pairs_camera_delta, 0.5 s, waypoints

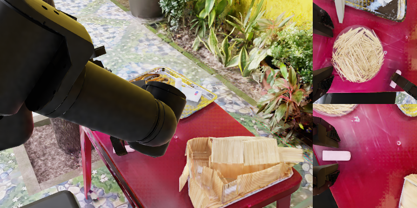R -101 129 1050, 26 76 59, 13 58 -80, 38. L -178 5 1240, 39 91 15, -73 41 -55, 66. Camera 740, 0 -81 -59

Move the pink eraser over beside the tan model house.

R: position x=+0 y=+5 z=+5 grip=-2 | L: rotation rx=+0.0 ry=-0.2 rz=+0.0 grip=-1
